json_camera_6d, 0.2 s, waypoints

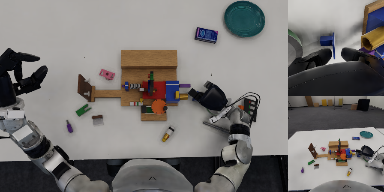R 210 -12 830, -33 -23 92, -88 -28 -38, 16, tips -19 69 118, -19 101 118, -53 46 56. L -235 -75 471, 80 -53 28, -17 -65 -74, 20, tips 7 70 123, 12 105 121, 51 52 62. Camera 832, 0 -22 -98
{"right": {"position": [0.210, -0.012, 0.830], "rotation": [-0.340, 0.934, 0.108, -0.882, -0.277, -0.382], "gripper": 0.016, "thumb": [-0.019, 0.069, 0.118], "index": [-0.019, 0.101, 0.118], "middle": [-0.053, 0.046, 0.056]}, "left": {"position": [-0.235, -0.075, 0.471], "rotation": [-0.569, -0.552, 0.609, -0.168, -0.648, -0.743], "gripper": 0.020, "thumb": [0.007, 0.070, 0.123], "index": [0.012, 0.105, 0.121], "middle": [0.051, 0.052, 0.062]}}

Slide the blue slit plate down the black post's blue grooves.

{"right": {"position": [0.211, -0.011, 0.839], "rotation": [-0.334, 0.936, 0.112, -0.888, -0.273, -0.369], "gripper": 0.011, "thumb": [-0.019, 0.068, 0.118], "index": [-0.019, 0.101, 0.118], "middle": [-0.053, 0.046, 0.056]}, "left": {"position": [-0.235, -0.075, 0.471], "rotation": [-0.564, -0.547, 0.618, -0.170, -0.655, -0.736], "gripper": 0.026, "thumb": [0.006, 0.071, 0.122], "index": [0.012, 0.104, 0.121], "middle": [0.051, 0.052, 0.062]}}
